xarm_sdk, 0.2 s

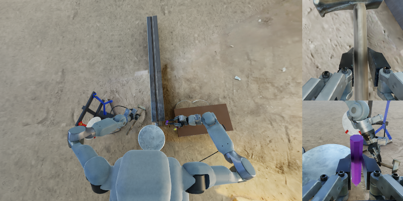R 340 -138 375, 0 94 -34, 100 0 0, 16. L 479 102 88, 38 -44 -81, -51 -83 22, 18. Camera 79 -26 1516, 36 1 -93, 0 -100 -1
right.set_servo_cartesian([340.2, -137.9, 374.6, -179.7, -69.9, 89.7])
right.set_gripper_position(134)
left.set_servo_cartesian([478.7, 101.9, 88.4, 165.1, -32.8, -23.1])
left.set_gripper_position(148)

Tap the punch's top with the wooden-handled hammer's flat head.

right.set_servo_cartesian([340.2, -138.0, 374.6, -180.0, -69.9, 90.0])
right.set_gripper_position(0)
left.set_servo_cartesian([509.6, 114.6, 44.4, 175.2, -34.6, -27.7])
left.set_gripper_position(0)
